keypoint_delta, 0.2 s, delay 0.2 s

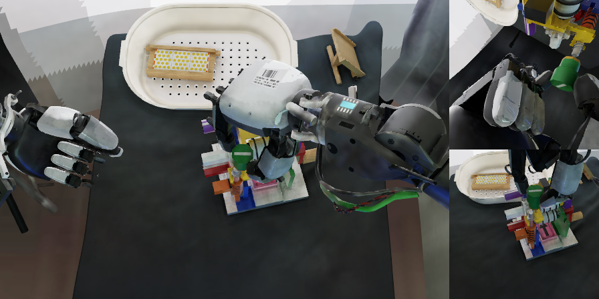R 8 636 242, -39 85 -34, 70 4 -71, 27, tips 15 100 80, 16 47 85, 20 76 14, 36 76 4, 53 77 -6. L -168 654 263, 93 1 36, 2 100 -8, 20, tips 43 -93 60, 38 -47 63, 22 -65 6, 36 -66 -10, 51 -64 -22. Camera 843, -2 93 37, 100 2 0

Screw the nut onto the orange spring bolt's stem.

R491504496520502482483500519t500500500 L502500501501496499501505499t500500500
